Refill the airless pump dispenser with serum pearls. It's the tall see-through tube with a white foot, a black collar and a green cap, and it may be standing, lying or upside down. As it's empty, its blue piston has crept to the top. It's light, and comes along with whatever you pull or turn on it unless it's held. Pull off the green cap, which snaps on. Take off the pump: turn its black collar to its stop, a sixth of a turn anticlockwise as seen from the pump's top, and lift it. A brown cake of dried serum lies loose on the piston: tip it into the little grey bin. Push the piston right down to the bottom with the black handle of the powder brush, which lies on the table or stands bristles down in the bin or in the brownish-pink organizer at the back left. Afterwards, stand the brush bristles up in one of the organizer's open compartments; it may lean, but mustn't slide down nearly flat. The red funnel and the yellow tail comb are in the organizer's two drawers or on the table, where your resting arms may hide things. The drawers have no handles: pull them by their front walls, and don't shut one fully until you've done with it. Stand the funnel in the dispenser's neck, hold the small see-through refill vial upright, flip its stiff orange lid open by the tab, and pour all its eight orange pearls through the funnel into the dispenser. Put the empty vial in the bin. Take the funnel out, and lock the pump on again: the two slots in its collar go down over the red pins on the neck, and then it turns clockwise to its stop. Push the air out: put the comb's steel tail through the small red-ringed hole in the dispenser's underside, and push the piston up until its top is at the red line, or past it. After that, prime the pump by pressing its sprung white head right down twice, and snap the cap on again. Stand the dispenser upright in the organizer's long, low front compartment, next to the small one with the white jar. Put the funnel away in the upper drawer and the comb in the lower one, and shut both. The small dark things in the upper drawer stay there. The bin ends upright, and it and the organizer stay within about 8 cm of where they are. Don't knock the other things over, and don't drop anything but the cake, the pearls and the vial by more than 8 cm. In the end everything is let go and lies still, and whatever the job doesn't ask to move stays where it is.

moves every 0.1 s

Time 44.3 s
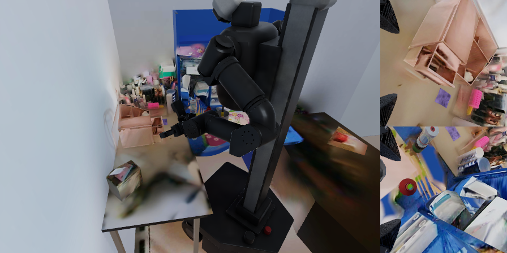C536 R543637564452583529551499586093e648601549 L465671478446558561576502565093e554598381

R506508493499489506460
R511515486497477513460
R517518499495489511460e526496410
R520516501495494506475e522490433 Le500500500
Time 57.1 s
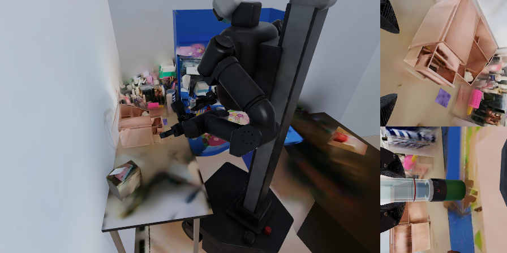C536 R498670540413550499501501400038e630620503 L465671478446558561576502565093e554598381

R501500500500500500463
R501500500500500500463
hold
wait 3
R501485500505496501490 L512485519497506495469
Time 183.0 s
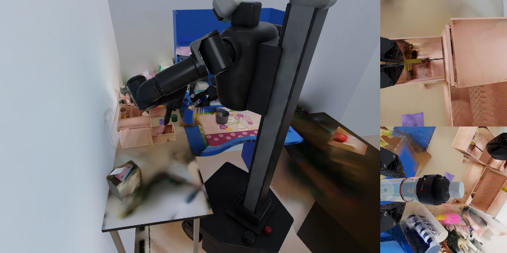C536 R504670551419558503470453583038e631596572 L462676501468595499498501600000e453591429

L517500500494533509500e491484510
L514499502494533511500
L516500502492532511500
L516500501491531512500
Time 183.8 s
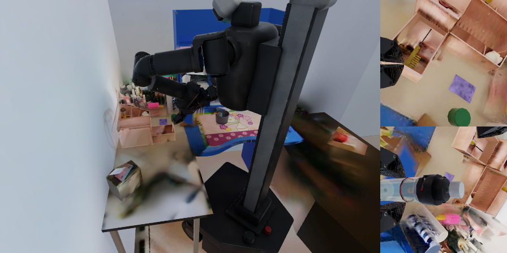C536 R504670551419558503470453583038e631596572 L475675503444581516570537561000e451577455

L510509501489525515500e524478571
L506519503491521512500
L501527499495510506500
L501528500499502502500
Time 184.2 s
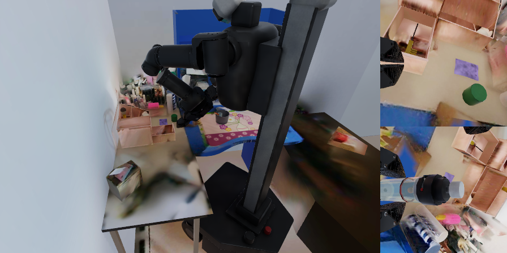C536 R504670551419558503470453583038e631596572 L477683504438575522576551540000e458575473

L495518498
L492506498
L486500497
L482499497
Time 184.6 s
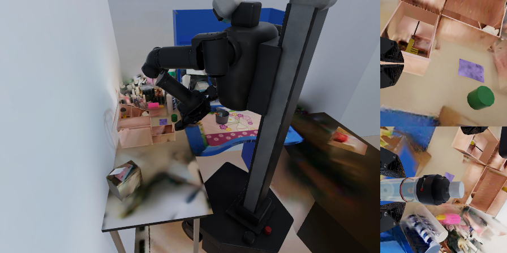C536 R504670551419558503470453583038e631596572 L474686503438576521576551540000e458576472

L478499496
L475499495
L473499494
L473499494
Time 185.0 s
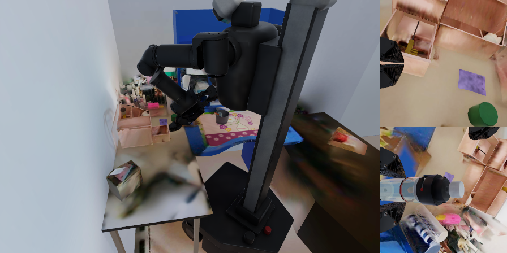C536 R504670551419558503470453583038e631596572 L465686501438576522576551540000e454572468

L472498495
L472498495
L471498495
L472499495
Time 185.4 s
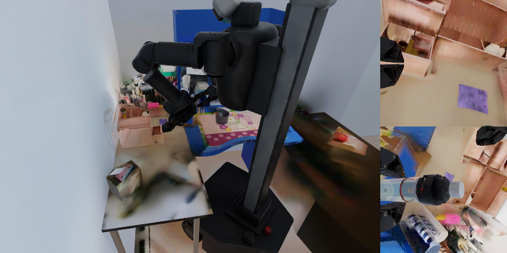C536 R504670551419558503470453583038e631596572 L455686499438576522576551540000e451568463

L471498495
L472498495
L476498495
L481499496
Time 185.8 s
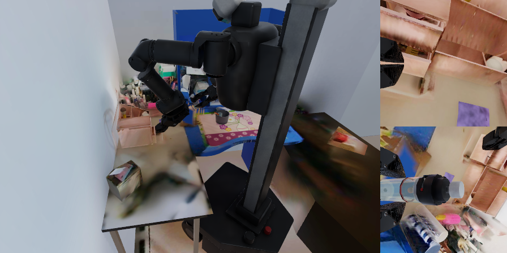C536 R504670551419558503470453583038e631596572 L446686497438576521576551540000e449564459

L486499497
L487499498e496499488
L492499499e497501489
L496499500
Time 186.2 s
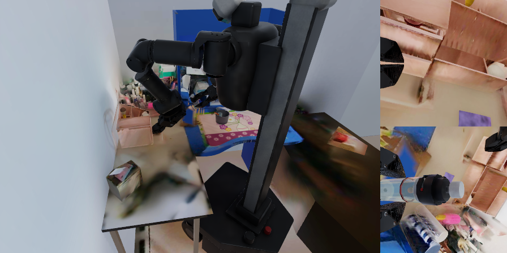C536 R503670551419558503470453583038e631596572 L442686496438575521576551540000e448564456

hold
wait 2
L514489505500501500500
L529479509501501499500
L541470520504504491500
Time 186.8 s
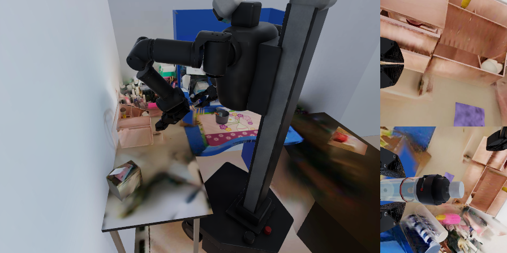C536 R503670551419558503470453583038e631596572 L450681498440577523578549540000e448561456

L542466525506506485500
L539460530508507483500
L540459530508508481500e495467470
L540457531508507481500e496471467
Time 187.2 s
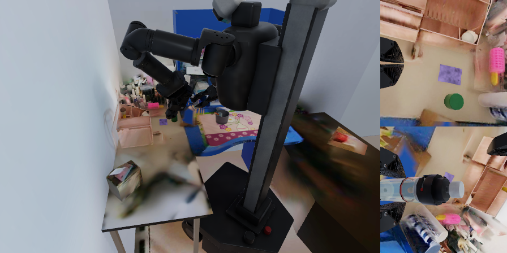C536 R503670551419558503470453583038e631596572 L467667509465587535591523534000e446548448

L539457532509506481500
L540457533509507481500
L539458531508507481500
L539457532507508481500
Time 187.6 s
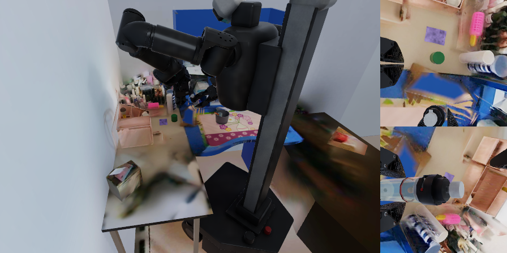C536 R503670551419558503470453583038e631596572 L485651521495588547596492526000e446539439

L538457531507508481500
L534466533507506484500e499502496
L531477532506505486500e498511506
L523498524503503491500
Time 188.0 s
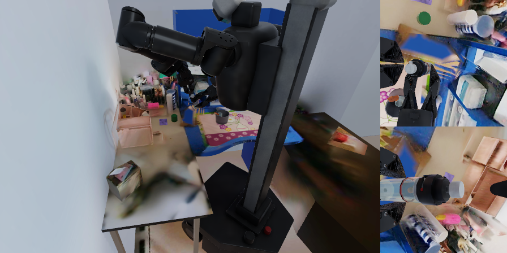C536 R503670551419558503470453583038e631596572 L498640534518582554594469516000e447538439

L510513517
L506513507
L504504502
L502500501
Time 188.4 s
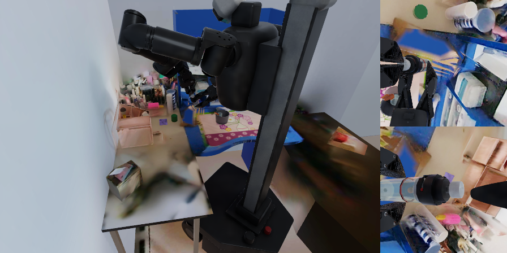C536 R503670551419558503470453583038e631596572 L500643537520582553593468516000e447541444

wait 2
L503503501
L504507503
L504509503
L504509503
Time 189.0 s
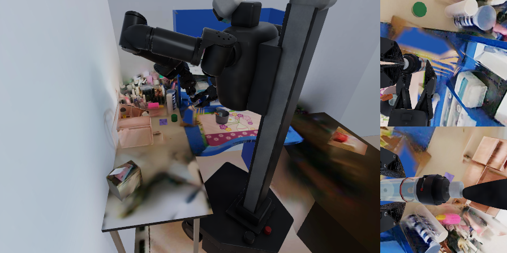C536 R504670551419558503470453583038e631596572 L501645538520582554593467515000e447542446

L503509503
L503510503499500501500
L503507501
R498498498 L502504499
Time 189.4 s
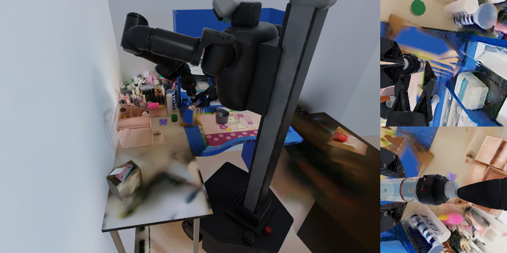C536 R504671552419559504470453583038e631596572 L501647540519582554594468516000e447543448

R497497497 L501502498
R497497497 L501502498
R497497497 L501502498
R497497497 L501502498
R498497497 L502502498
R498497497 L502502498
R498497497 L500495493
R498497497 L498487489
L498490491
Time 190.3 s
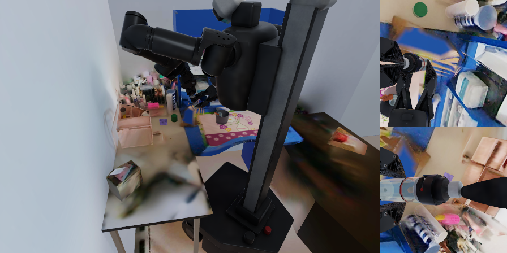C536 R503669550418558503470453583038e631597572 L501644538519582553594468516000e447542446

R501501502 L499497497
R502503503 L501505501
R502503503 L502508503
R502503503 L503510504
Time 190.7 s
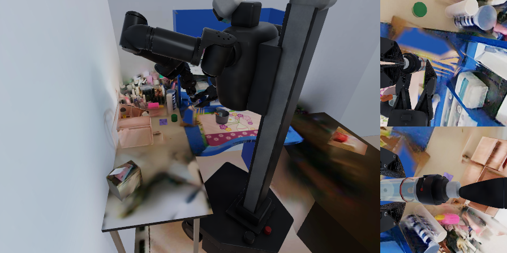C536 R503670551419558503470453583038e631597572 L501646538519582553594468516000e447542447

R501502502 L503511504
L502507502
R499498499 L501504500
R498497498 L501502499
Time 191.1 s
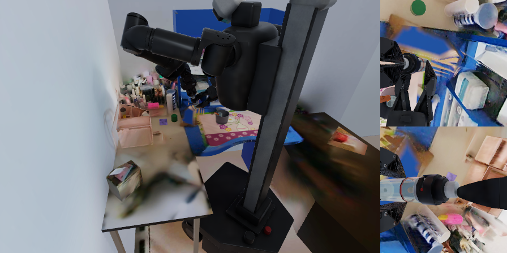C536 R504671552419559504470453583038e631597572 L502647540519582554594468516000e447543448

R498497497 L501502499
R498497497 L501502499
R498497497 L501502499
R498497497 L501502499
R498497497 L501502499
R498496497 L496487489
R498496497 L492473480
L475493492491493499540
R501502502 L462521509483486498540
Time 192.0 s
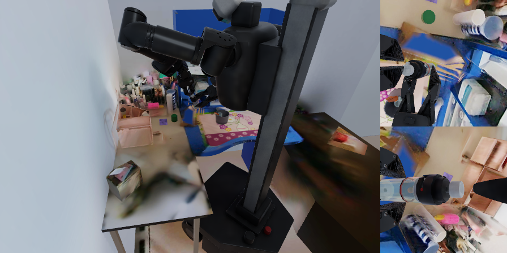C536 R503669550418558503470453583038e631597572 L495645535518587546591468525015e447540446

R501503503 L457538520481483500540e506513543
R501503502 L462545520480483501535e509524548
R501502502 L470551517480483501523
R501502502 L473553516481482502514
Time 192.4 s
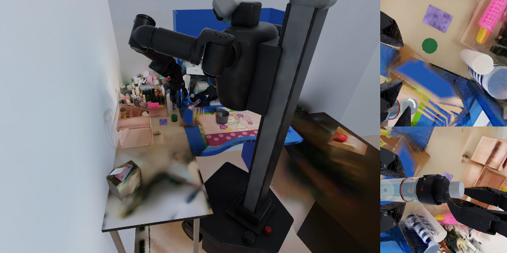C536 R503669550418558503470453583038e631597572 L480663542508597523581480556057e452548464

R502502502 L476553512482483503505e517548540
R502502502 L476552510484484505500e520557533
R502502502 L486541509488487502500
R501502501 L493530508491491502500
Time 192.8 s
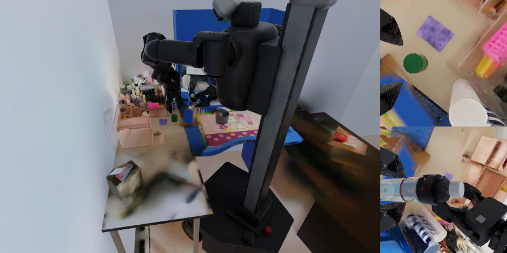C536 R503669551418558503470453583038e631597572 L472681545501600502568498573059e459565477

R501502501 L495514505496495502500e510523507
R501502501 L499505501e501513497
R501502501 L502501500
R501502501
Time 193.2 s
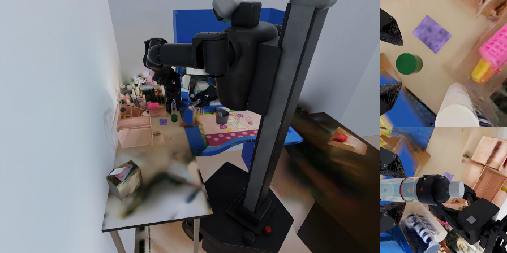C536 R503669551419558503470453583038e631597572 L471684546499600500566500575059e461570479

R501502501
hold
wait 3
L500515500
L500530501
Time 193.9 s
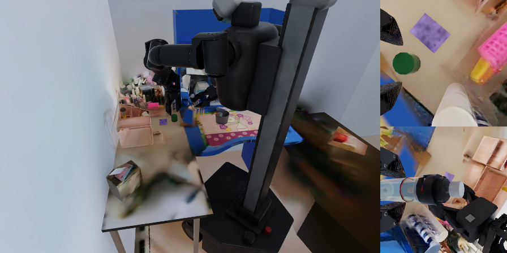C536 R503670551419558503470453583038e631597572 L470687547499600501566500575059e462573479

L501532498e512533500
L501527498e510532497
L504514501500498498460
L503504501500499499460
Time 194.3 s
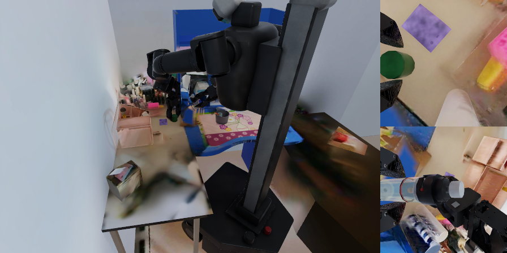C536 R503670551419558503470453583038e631597572 L471696546499600500566501575047e466582480

L501499502501500499460
L500500501500500500460
L500500500500500500460
L501500500500500500460
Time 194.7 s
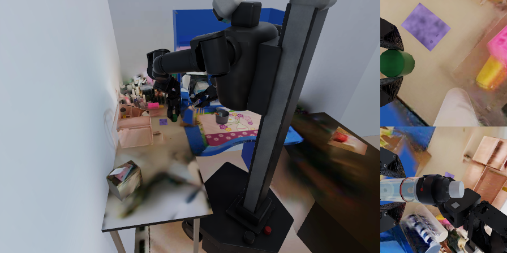C536 R503670551419558503470453583038e631597572 L471696546500600500566500576041e465582480

hold
hold
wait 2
L501481500501501500490
L503463499502503499490
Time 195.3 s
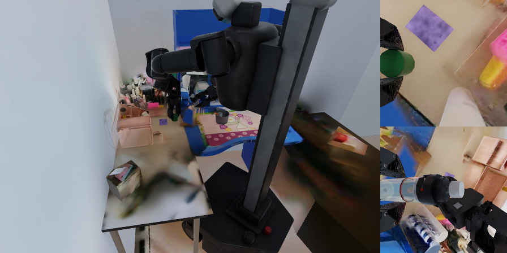C536 R503670551419558503470453583038e631597572 L472692545500600500566500575041e462580476

L510448497509509497490
L517443493515514496490e463479449
L522441488517517496490e468484442
L525440489518517496490
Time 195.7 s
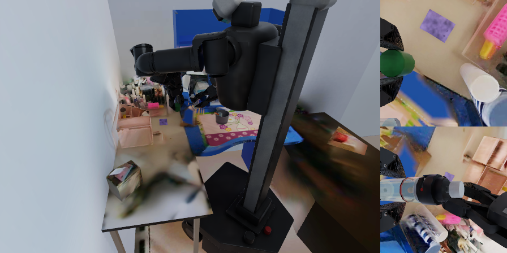C536 R503670551419558503470453583038e631597572 L478670542506598520580483558041e450571459

L527441488518517497490
L527442486518516499490
L531446483518516500490
L534449481519516501490e496498450
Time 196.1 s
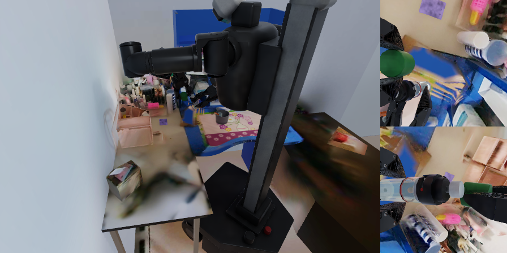C536 R503670551419558503470453583038e631597572 L490648536514590542590471532041e445565440

L533463486516514501490e499505462
L531477491513511500490
L520497500507506500490
L510512507
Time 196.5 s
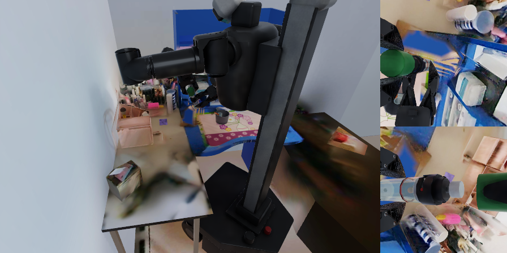C536 R503670551419558503470453583038e631597572 L500641535519582553594468515041e445567431

L504511506
L503505501
hold
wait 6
L501506503
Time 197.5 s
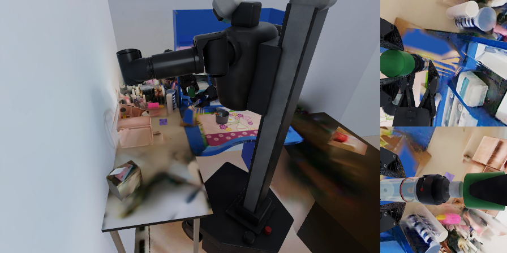C536 R503670551419558503470453583038e631597572 L500643536519582553594468515041e446568433

L503512506
L505515507
L505514507
L504512506
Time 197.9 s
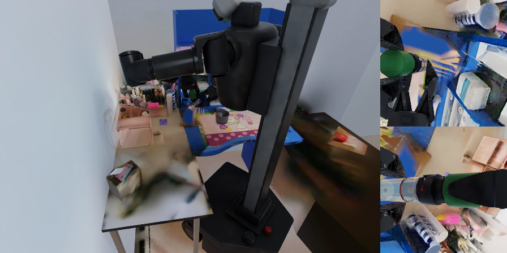C536 R503670551419558503470453583038e631597572 L502648539519582553594468515041e446571437

L503511506
L503509506
R499498499 L502509505
R499498498 L502505503
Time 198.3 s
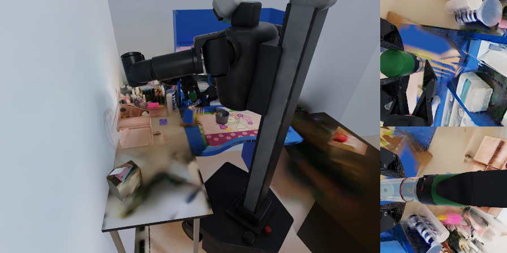C536 R504670551419559504470453583038e631596572 L503652541519582553594468515041e447573439

R499498499 L501502501
R498497498
R498497497
R498497497
R498497497
R498497497
R498497497
R498497498 L500501500500500500514
R498497498 L500501500500500500513
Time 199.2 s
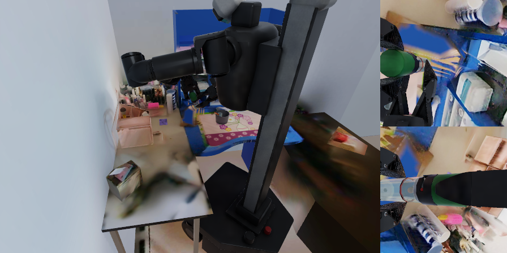C536 R503670551419558503470453583038e631596572 L503652541519582553594468515044e447573440

R498497498 L500501499500500500511
R502503504 L500500499500500500505
R503504505
R502503504
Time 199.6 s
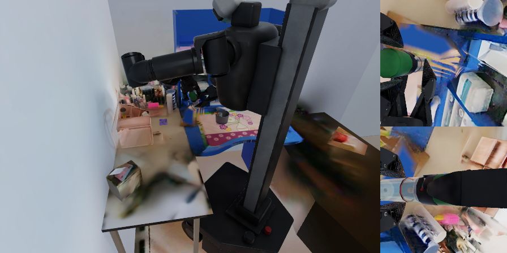C536 R503669550418558503470453583038e631597572 L503652541519582553594468515052e447573440

R501502503
R501502502
R501502502 L501505503
R501502502 L503510507
R501502502 L504513508
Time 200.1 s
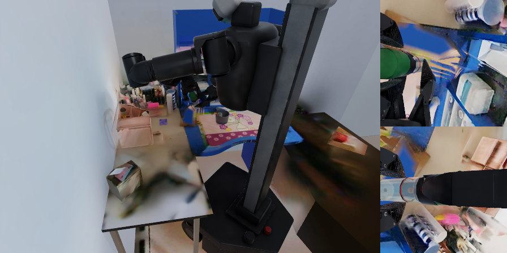C536 R503669550419558503470453583038e631597572 L503655543519582553594468515052e447575441

R501501502 L504512508
L502507504500500500460
L501502501500500500460
L500500500500500500460
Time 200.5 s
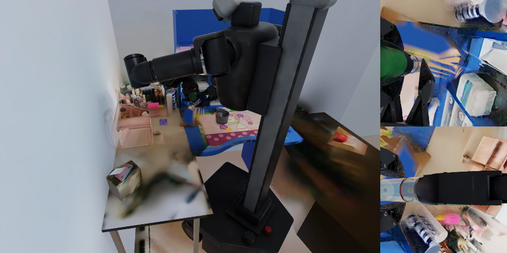C536 R503670551419558503470453583038e631597572 L504657544519582553594468515042e448576443

L500500500500500500460
L500500500500500500460
L500500500500500500460
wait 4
R500501500501501500527
R500501500501500500527
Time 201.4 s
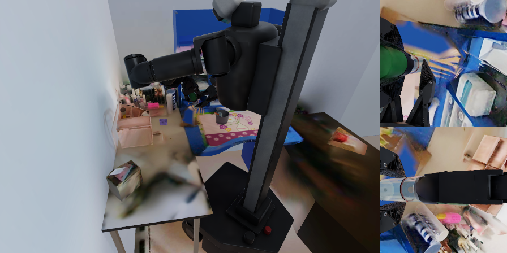C536 R503669551419558504470452583046e631597572 L504657544519582553594468515042e448576443

R500500498500500500524
R501501498499500499511
R501502498
R501502498
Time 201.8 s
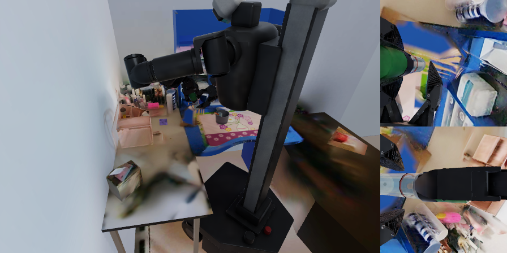C536 R503669551419558505470452583064e632595573 L504657544519583553594468515042e448576443

R501502498
R500502498
R515491497
R530480497
R537477495 L475496493495500502490
R537479494 L450492485490501504490
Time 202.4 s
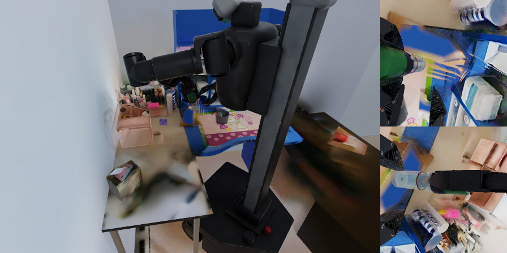C536 R514661551418558505471452583064e638584576 L499657541519586548594470516042e447573443

R530484494 L432488487489500507490
R524488495 L433488487489500507490
R514495496 L435489485489500506490e498482503
R506501498 L435490483488500506490e499485507
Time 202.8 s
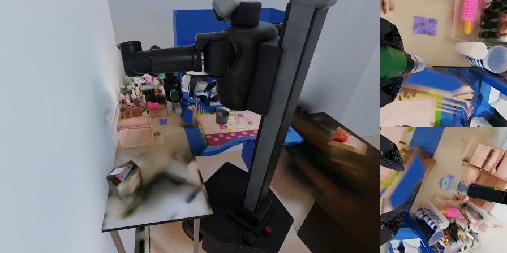C536 R521656550419558504470452583064e641572579 L473654533512594531596482519042e445563443

R502502498 L436489485488500505490
R502502498 L438488487488501505490
R502502498 L437489485488501506490
R501502498 L437489483488500506490
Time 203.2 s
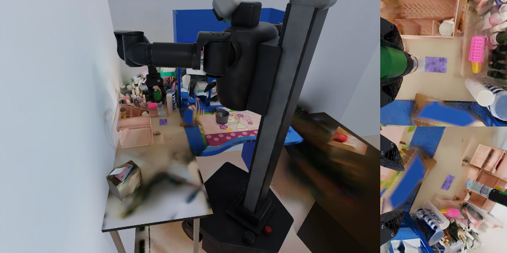C536 R521656550419558504470452583064e641572579 L447649526506599514598492519042e446556451

R501502498 L439491483488500505490
R501502498 L442493484488500505490
R501502498 L466505491492500503490
R501502499 L488517497497500501490
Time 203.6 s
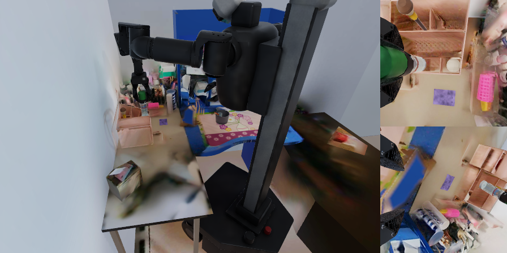C536 R521656550419558504470452583064e641572578 L429649521500600501598500519042e449553460

R501502499 L500515498
R501502499 L500506497e501497502
R501502499 L500501499e501494502
R502502499 L499500498
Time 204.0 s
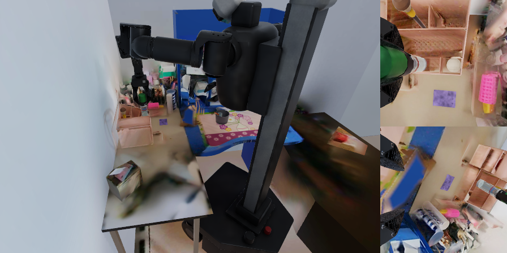C536 R521656550419558504470453583064e641572578 L429652521501600501598499519042e449553461

R502502499
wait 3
L500501499
L501503499
L501506499
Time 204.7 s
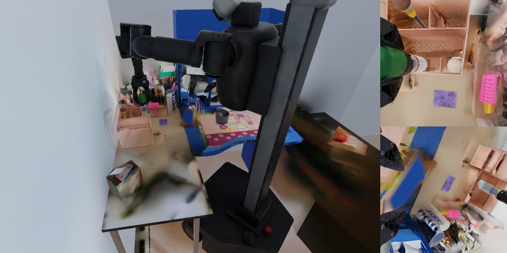C536 R522657550419559504470453583064e641572578 L429652521500600501598500519042e450553461

L501508499
L500506499e501493503
L502506499e502491503
L500505498
